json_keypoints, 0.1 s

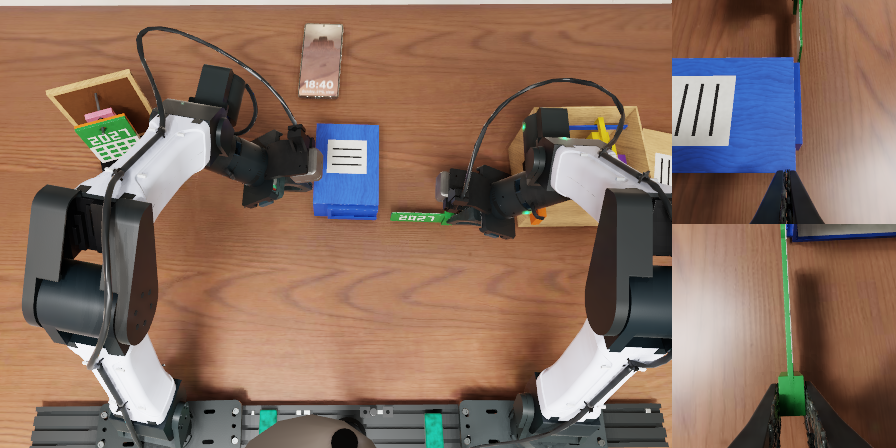R 316 -168 41, 4 57 -82, 100 -4 2, 11. L 340 69 111, -2 -71 -71, -100 4 -1, 0. Camera 3 20 883, 34 0 -94, 0 -100 0
{"right": {"points": [311.4, -236.0, 139.6, 300.4, -167.1, 40.8, 331.7, -168.3, 41.4]}, "left": {"points": [343.1, 154.1, 195.6, 330.3, 69.8, 110.6, 350.3, 69.0, 110.7]}}

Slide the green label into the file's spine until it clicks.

{"right": {"points": [329.8, -239.0, 142.1, 325.4, -167.6, 45.3, 345.4, -168.3, 45.9]}, "left": {"points": [343.9, 155.3, 196.3, 331.9, 70.4, 111.8, 351.9, 69.8, 111.9]}}
